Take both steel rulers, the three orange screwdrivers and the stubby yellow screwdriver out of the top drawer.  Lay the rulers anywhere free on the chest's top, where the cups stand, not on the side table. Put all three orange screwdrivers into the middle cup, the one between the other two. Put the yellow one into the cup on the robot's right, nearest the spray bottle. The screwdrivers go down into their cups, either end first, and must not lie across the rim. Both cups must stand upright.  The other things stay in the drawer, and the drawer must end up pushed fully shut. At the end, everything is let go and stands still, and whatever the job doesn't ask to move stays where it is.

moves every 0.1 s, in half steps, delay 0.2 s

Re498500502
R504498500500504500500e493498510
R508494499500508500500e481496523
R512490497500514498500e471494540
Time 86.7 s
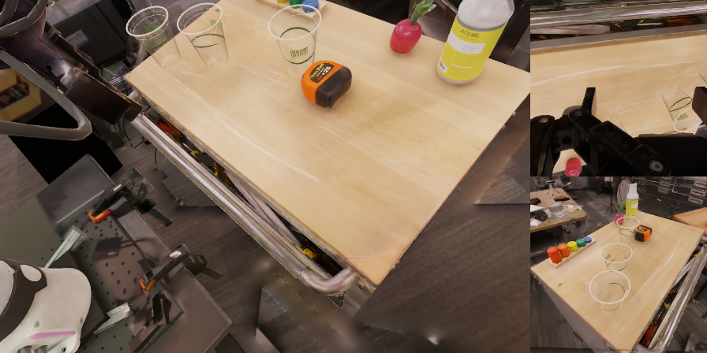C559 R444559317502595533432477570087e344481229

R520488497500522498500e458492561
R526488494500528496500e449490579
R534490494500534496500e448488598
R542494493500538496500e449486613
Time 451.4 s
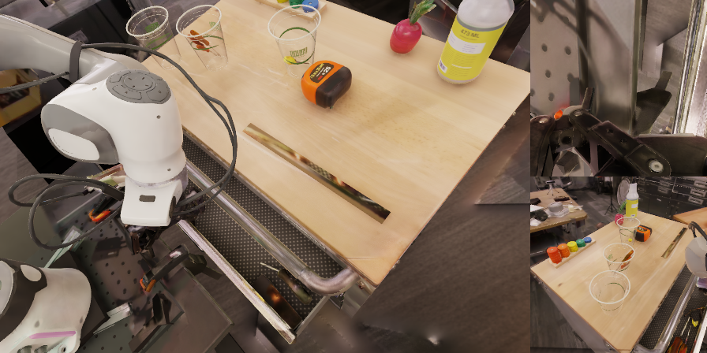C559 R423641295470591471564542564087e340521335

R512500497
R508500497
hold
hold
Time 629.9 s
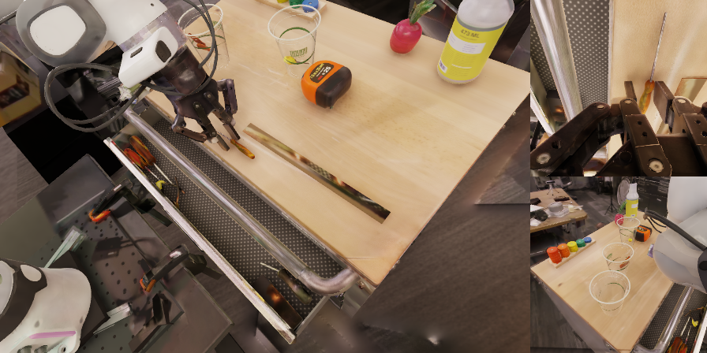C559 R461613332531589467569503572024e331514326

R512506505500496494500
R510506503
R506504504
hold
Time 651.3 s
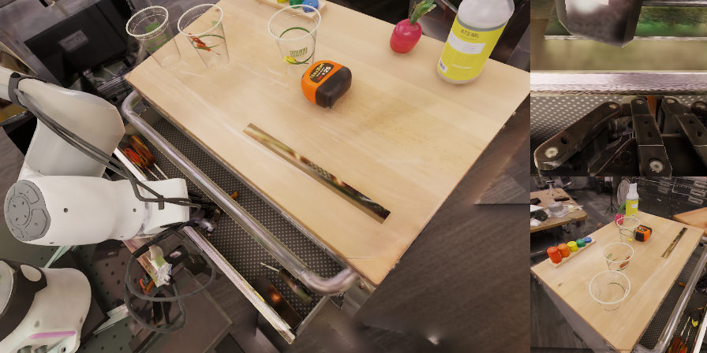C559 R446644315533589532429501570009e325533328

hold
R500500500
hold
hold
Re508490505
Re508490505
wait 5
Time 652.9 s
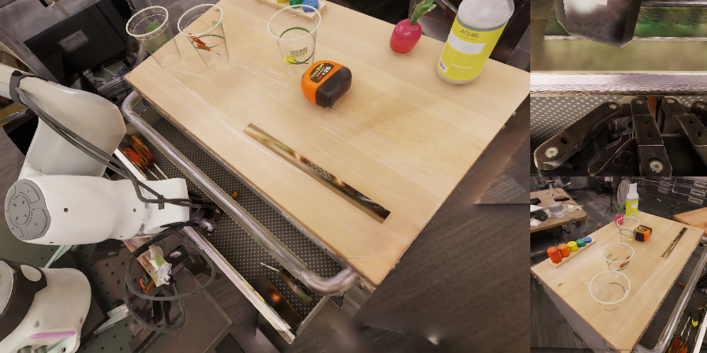C559 R446644315533589532429501570009e326531329

R502500504502500500493
R504498506502500500488
R504498506502500500491
R504498506
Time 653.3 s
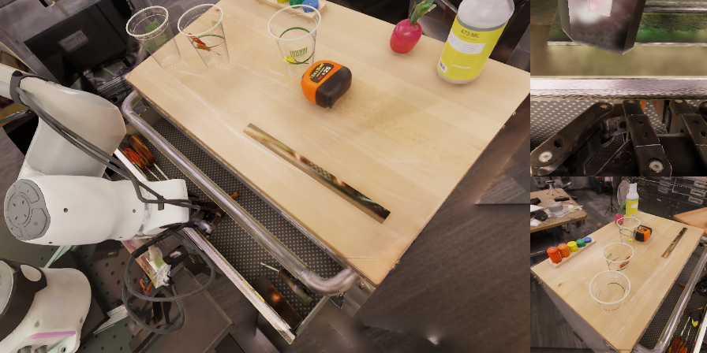C559 R446644314532589531429501570015e327531329

R504498506
R504498506
R504498506
R504498506
R504498506
R502500506
R502500504
hold
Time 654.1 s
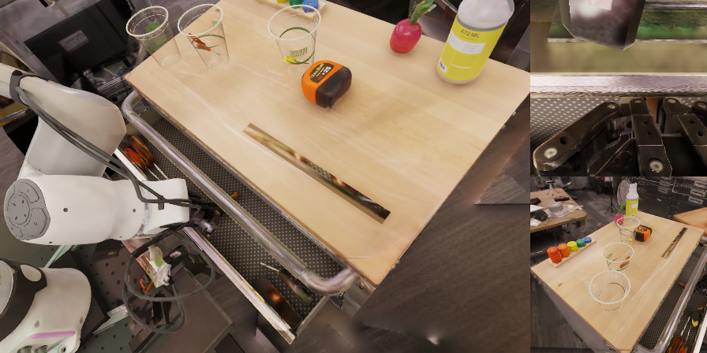C559 R446644314532589531429501570010e327531329

hold
hold
hold
hold
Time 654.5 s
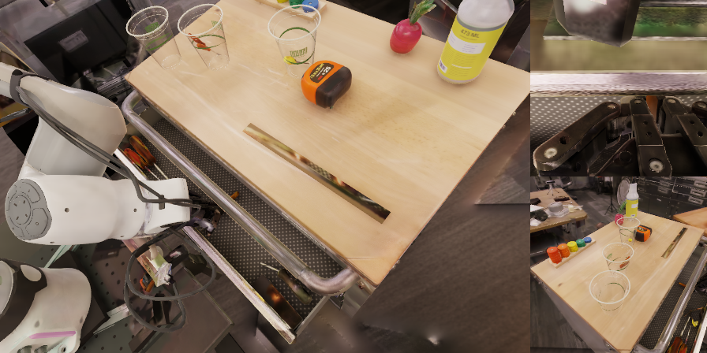C559 R446644315532589532429500570010e327531329

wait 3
R502500500498500498507
R500502500498500498507
R500502500500500498505
hold
hold
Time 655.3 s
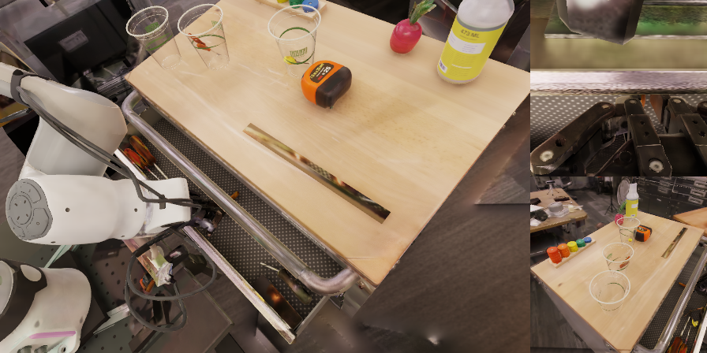C559 R446644315532589532429500570018e327531329

hold
hold
hold
hold
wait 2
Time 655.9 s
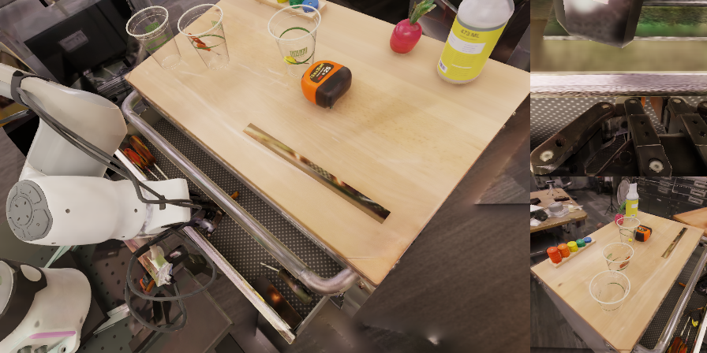C559 R446644315532589532429500570018e327532329

hold
hold
hold
hold
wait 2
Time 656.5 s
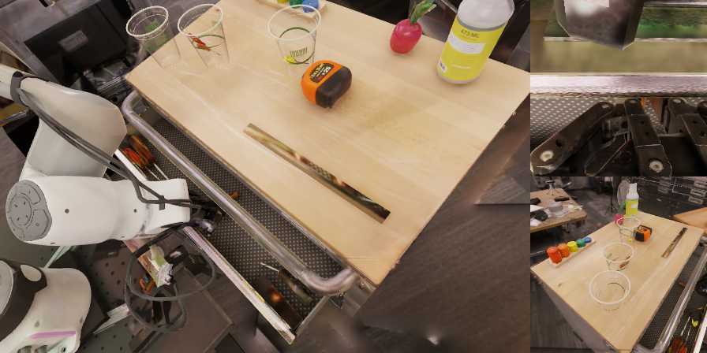C559 R446644315533589532429501570018e326532329

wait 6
R498490500
R498480498
R493460492498500504500
R487440485496500506500e488438471
R480428477491506513506e488420465
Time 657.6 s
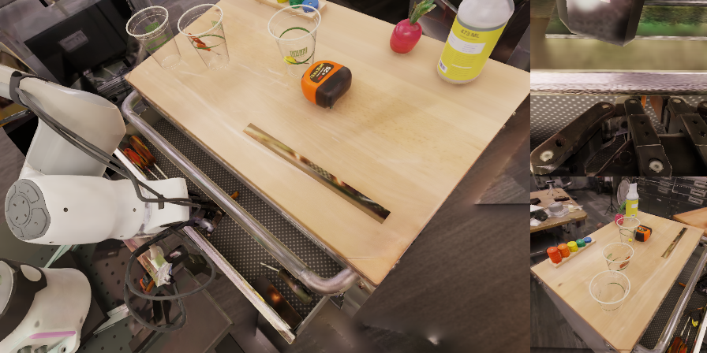C559 R447643314534589532429502570018e325531328

R472426474489512521506
R468430472486520527508
R468434470484526531500
R474440468484534533509
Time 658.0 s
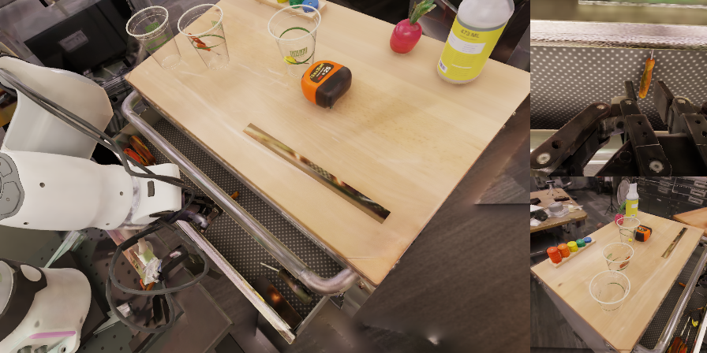C559 R447634312531591526429504571024e323526325

R480446465484540533506e527416482
R488452463490552531512e536426494
R494458464494560528507
R498462466496566528512
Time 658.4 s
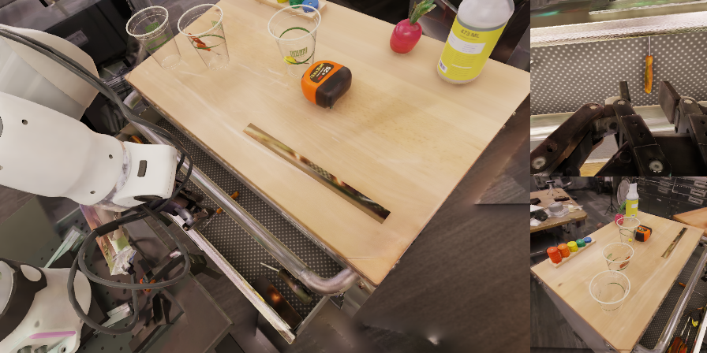C559 R446624307522597513440503580034e324518321

R502466466498568528507
R504468466498570528515
R504472466500572530509
R504476462498572530515
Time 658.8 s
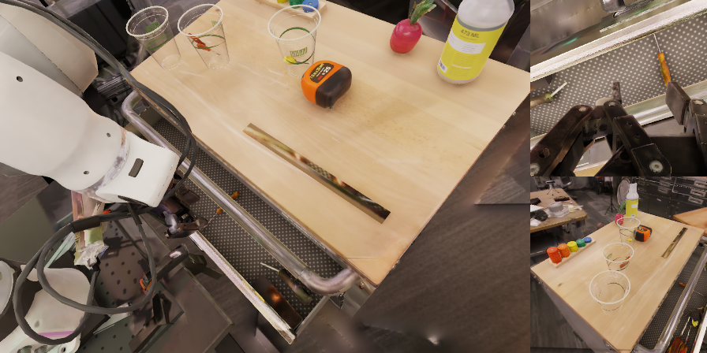C559 R447618302516599504466502594047e327513322

R503482460498572528507
R503488458496574524512
R501494456493574520506
R499500454489574519511
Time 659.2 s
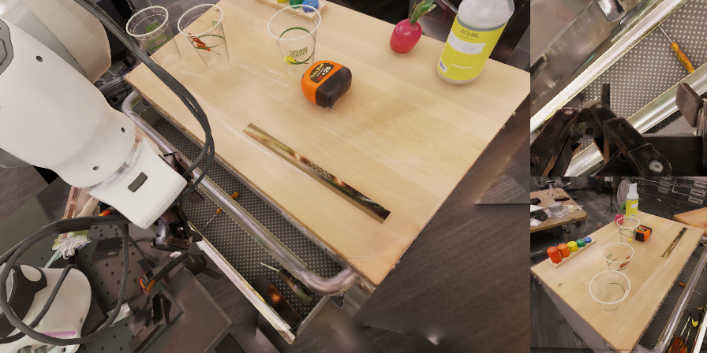C559 R449614296507600498499502600063e334511327

R499506452487574519506
R499512448485572517510
R498518444483574517506e571540552
R498520440483574517511e575544551
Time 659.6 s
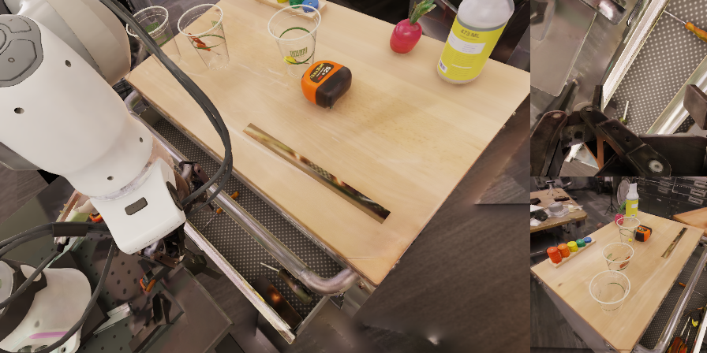C559 R450614290500600494533505594075e342512331

R498520438483574517506
R497514452485554515500
R494506468489534513500
R491502483493518510500
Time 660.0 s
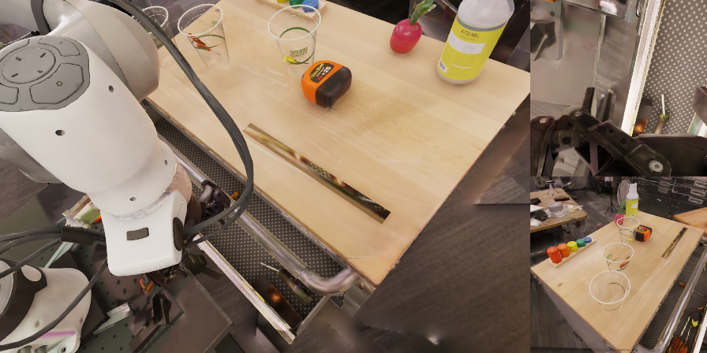C559 R451618282493599489564513576087e350515337

R487498491495512510500
R485498491497510510500
R483498491497508510500
R490498493499506508500
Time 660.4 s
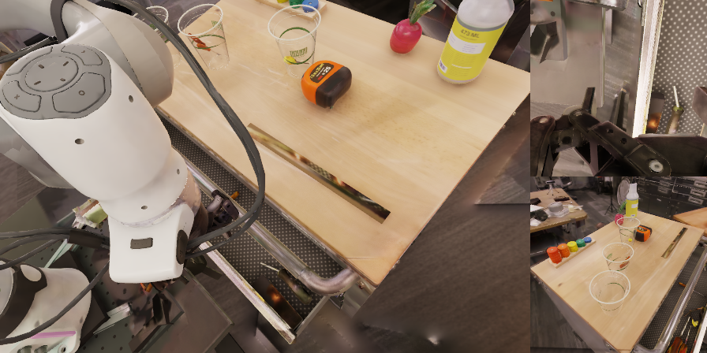C559 R452618281491599488567515572087e354517339

R496498494498504506500
R500498496
hold
hold
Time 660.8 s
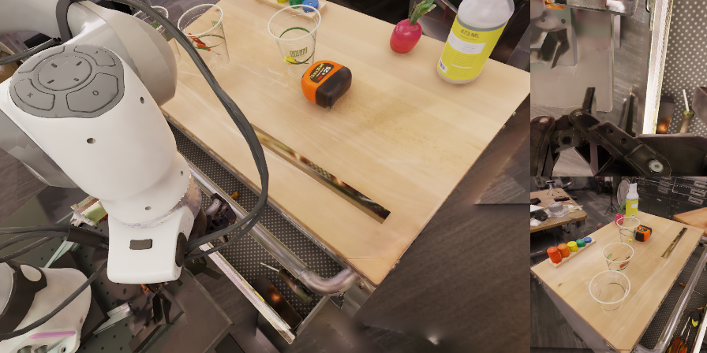C559 R450618280487598486569519570087e354518339

hold
hold
hold
R498524502504500496500
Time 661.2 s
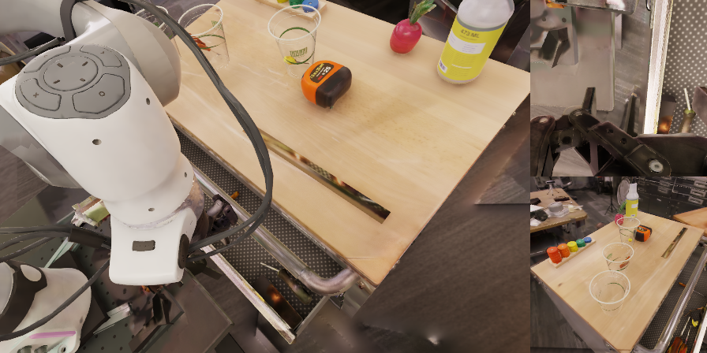C559 R450618280486598486569519570087e356519340

R496550500507500492500
R496574500511500489500
R497586490511498485500
R497578484507496490500
R497564482502496494500
R497550484498496500500
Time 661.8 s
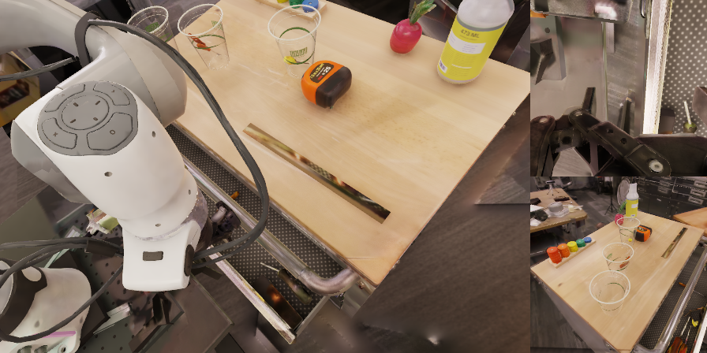C559 R449627281489599490570515569087e357521341

R501544490496496502500
R503536492492496505500
R505530490489496509500
R503524486483498511500
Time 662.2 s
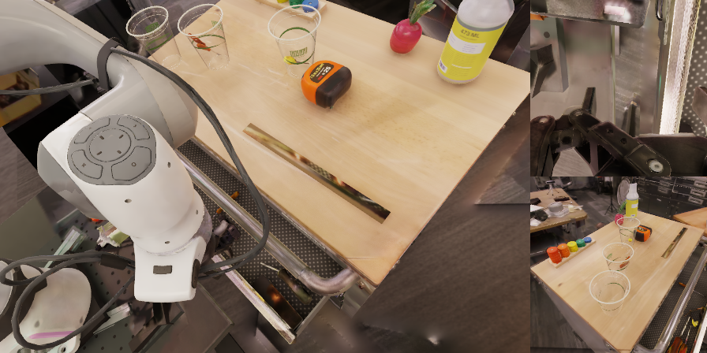C559 R447635279486598488570518569087e361523343

R501518482477498514500
R499514482475498516500
R497512484475500518500
R497514486481500515500
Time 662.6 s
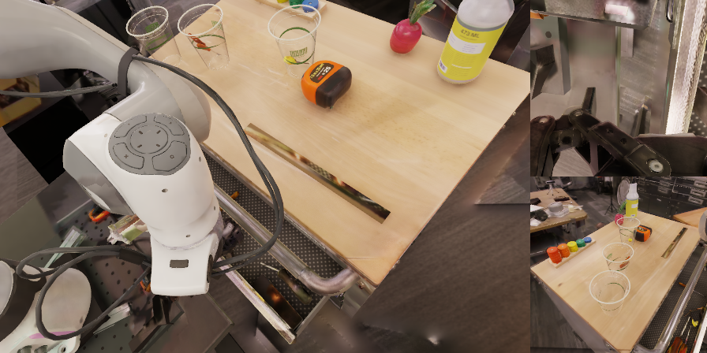C559 R446638278479596482567528569087e364525344

R499516486485500511500
R501518488490500507500
R501518490492500505500
R502518494
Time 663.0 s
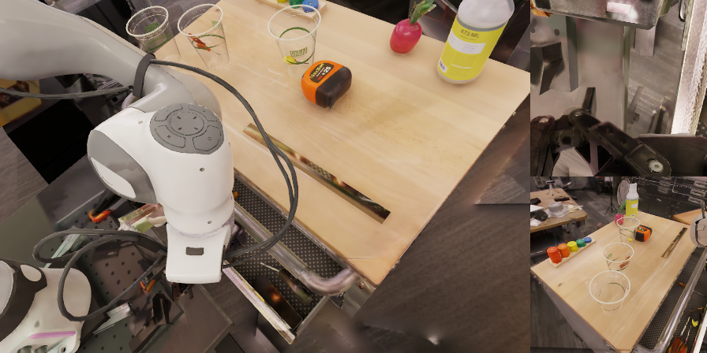C559 R445639276472592473564539566087e366529345

R502520496
R502516498
R502512498
R504508500
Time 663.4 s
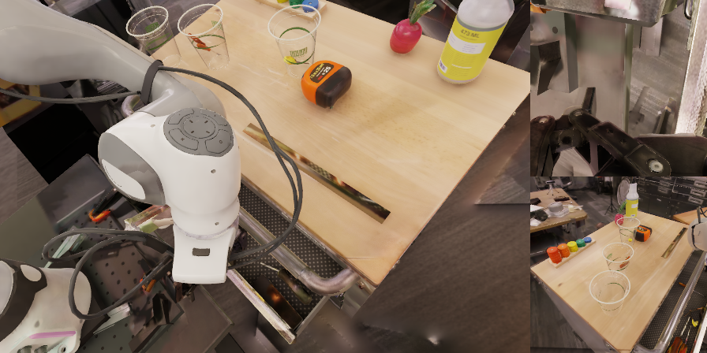C559 R445641275471591471564541565087e367530346

R504506500
R504506500
R504506500
R504506500
R504504500
R504504502
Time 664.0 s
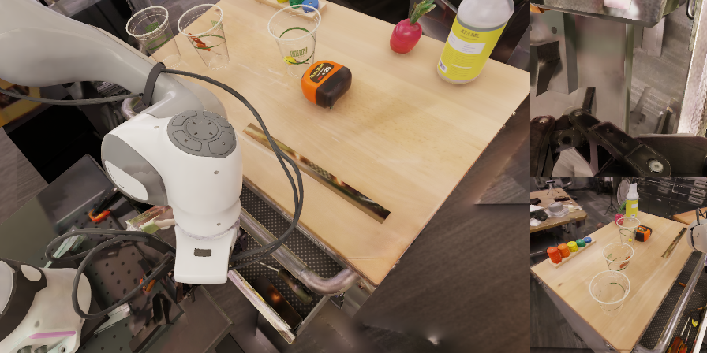C559 R445642275470591470563542565087e368531346

R504502502
R504502502
hold
hold
hold
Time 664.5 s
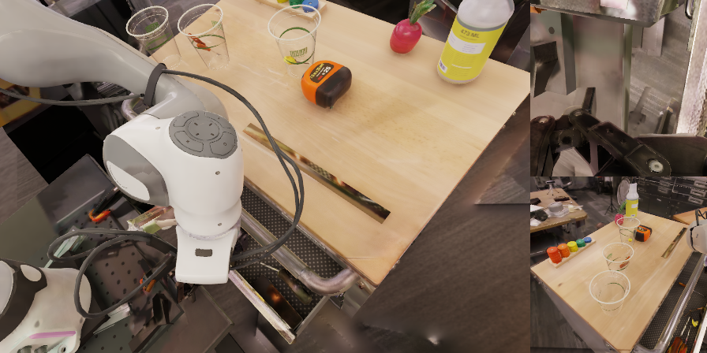C559 R445642275470591470564542565087e368531346

hold
R500500498498500500500
R498500498
R498500496496500504500
R496500494494500504500
R494500494494500506500
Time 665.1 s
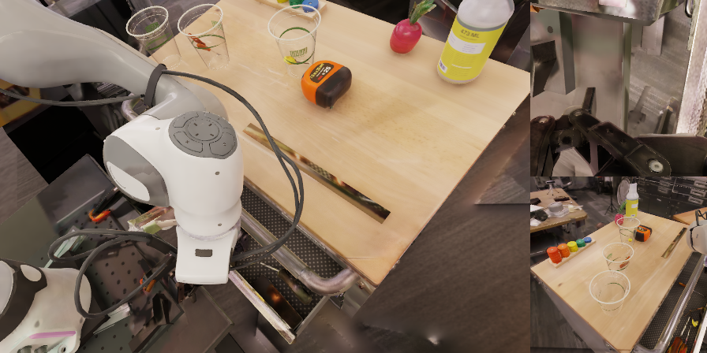C559 R445642275470591470564542564087e368532346

R492498493494500506500
R491498491494500506500
R489496489494500506500
R489496489496500506500
R487494489496500506500
